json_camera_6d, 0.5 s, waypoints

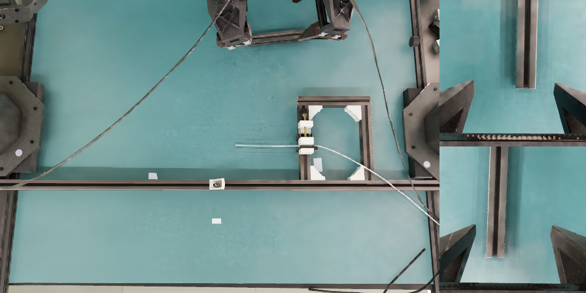R 166 -266 788, -47 20 86, -10 -98 18, 68. L 56 -253 797, 45 13 88, 10 98 -19, 67. Camera 799, 0 -18 -98
{"right": {"position": [0.166, -0.266, 0.788], "rotation": [-0.878, 0.000, -0.479, -0.097, -0.979, 0.179], "gripper": 0.068}, "left": {"position": [0.056, -0.253, 0.797], "rotation": [0.888, -0.179, -0.424, 0.104, 0.976, -0.193], "gripper": 0.067}}

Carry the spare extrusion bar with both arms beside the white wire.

{"right": {"position": [0.176, -0.243, 0.828], "rotation": [-0.877, 0.015, -0.481, -0.111, -0.979, 0.172], "gripper": 0.042}, "left": {"position": [0.068, -0.234, 0.832], "rotation": [0.887, -0.178, -0.427, 0.102, 0.976, -0.194], "gripper": 0.042}}
